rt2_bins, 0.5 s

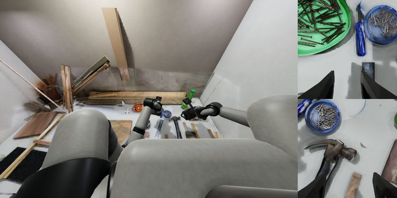R 432 -220 125, 46 21 -86, 43 -90 0, 56. L 469 -7 97, 37 -24 -90, -38 -92 9, 31. Base. Camera 63 61 677, 70 0 -72, 0 -100 0

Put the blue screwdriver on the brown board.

0 128 128 128 128 128 128 95 132 103 113 137 136 133 163 128 128 128
